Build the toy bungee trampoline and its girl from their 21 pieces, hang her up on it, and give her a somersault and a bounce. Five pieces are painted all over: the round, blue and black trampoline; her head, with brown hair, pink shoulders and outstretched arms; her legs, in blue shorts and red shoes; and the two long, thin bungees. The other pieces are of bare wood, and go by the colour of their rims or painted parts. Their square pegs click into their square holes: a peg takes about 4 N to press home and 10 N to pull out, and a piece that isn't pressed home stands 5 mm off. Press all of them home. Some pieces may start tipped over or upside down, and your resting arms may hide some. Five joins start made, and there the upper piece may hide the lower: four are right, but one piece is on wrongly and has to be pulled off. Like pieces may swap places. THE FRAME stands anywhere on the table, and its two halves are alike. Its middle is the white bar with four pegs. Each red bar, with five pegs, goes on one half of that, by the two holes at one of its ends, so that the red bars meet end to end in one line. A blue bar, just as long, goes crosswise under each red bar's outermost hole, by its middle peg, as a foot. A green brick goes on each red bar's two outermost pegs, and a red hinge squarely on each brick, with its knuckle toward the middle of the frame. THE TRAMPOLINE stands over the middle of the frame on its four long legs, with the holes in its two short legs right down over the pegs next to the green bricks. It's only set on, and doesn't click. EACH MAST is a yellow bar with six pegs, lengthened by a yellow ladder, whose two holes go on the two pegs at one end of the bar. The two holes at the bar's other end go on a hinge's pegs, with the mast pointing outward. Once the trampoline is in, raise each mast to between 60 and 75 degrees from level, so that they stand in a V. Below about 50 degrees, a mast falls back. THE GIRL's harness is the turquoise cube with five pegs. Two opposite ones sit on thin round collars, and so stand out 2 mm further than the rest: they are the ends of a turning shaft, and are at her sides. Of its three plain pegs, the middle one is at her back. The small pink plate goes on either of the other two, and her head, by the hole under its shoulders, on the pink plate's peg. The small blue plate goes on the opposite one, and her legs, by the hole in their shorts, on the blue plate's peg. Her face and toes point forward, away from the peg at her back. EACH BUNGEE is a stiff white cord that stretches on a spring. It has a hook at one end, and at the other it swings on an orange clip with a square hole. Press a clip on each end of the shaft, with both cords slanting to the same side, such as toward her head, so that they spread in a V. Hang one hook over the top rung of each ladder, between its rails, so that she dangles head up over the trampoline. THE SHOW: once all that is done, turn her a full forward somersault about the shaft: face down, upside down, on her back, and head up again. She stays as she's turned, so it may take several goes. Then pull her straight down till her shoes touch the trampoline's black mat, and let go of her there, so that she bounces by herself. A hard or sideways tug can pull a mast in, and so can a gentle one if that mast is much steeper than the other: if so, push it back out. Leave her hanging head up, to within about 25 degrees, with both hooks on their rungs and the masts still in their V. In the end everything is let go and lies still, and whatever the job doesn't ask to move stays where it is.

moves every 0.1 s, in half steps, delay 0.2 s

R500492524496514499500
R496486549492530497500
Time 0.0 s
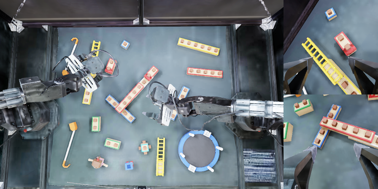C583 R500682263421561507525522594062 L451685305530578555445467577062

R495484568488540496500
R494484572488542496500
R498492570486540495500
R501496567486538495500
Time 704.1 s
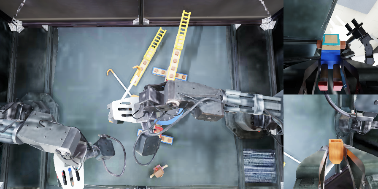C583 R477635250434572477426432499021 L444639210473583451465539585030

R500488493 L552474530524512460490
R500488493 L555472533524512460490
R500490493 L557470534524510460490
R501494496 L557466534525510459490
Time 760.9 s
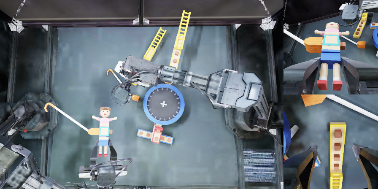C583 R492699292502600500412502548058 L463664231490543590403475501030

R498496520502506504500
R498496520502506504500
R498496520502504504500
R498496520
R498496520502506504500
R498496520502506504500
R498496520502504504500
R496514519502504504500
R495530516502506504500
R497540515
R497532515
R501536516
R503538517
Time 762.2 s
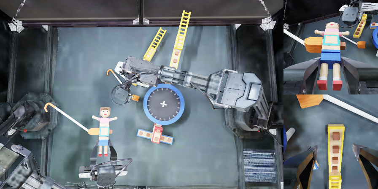C583 R491701292500600500412500548058 L463664231490543590403475501030

R503540517
R503536517
R504536515
R504536515
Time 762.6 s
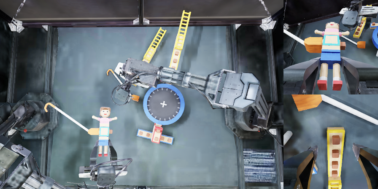C583 R490704292500600500412500548058 L463664231490543590403475501030

R504536515
R504530515
R504524515
R504522515
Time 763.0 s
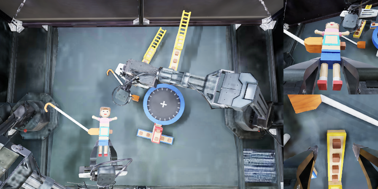C583 R490706292500600500412500548058 L463664231490543590403475501030

R503520517
R504514515
R504512515
R504512515
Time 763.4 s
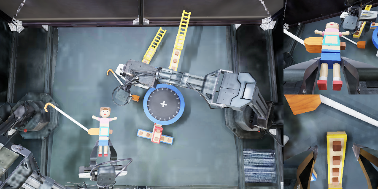C583 R490708292500600500412500548058 L463664231490543590403475501030

R504512515
R504512515
R504512515
R504508515
R504506515
R504506515
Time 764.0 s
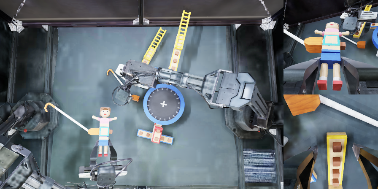C583 R490709292500600500413500549058 L463664231490543590403475501030

R504506515
R504506515
R502504511
R503504507
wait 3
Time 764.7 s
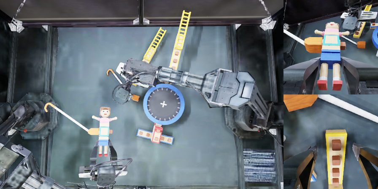C583 R491710294500600500413500550058 L463664231490543590403475501030

R500500500500500500460
R499500502500500500460
R499500502500500500460
R500500500500500500470
R500500500500500500470
